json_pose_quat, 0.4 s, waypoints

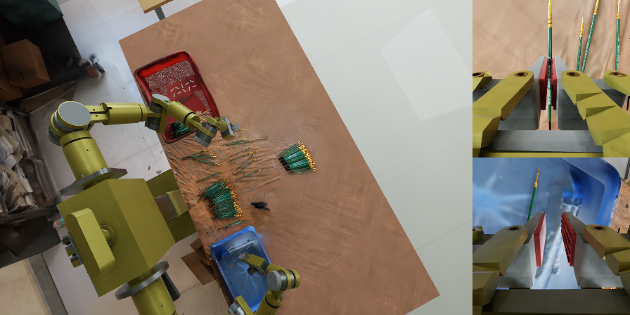R 272 -397 80, -47 16 -87, -28 90 32, 16. L 517 184 72, 21 -3 -98, -16 -99 -1, 4. Camera 426 -26 1287, 4 7 -100, 89 -46 0
{"right": {"position": [0.272, -0.397, 0.080], "rotation": [0.224, 0.179, -0.950, -0.126], "gripper": 0.016}, "left": {"position": [0.517, 0.184, 0.072], "rotation": [0.005, 0.991, -0.080, 0.105], "gripper": 0.004}}

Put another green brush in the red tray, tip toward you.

{"right": {"position": [0.302, -0.353, 0.079], "rotation": [0.191, 0.393, -0.881, -0.181], "gripper": 0.018}, "left": {"position": [0.500, 0.215, 0.104], "rotation": [0.033, 0.942, -0.317, 0.102], "gripper": 0.000}}
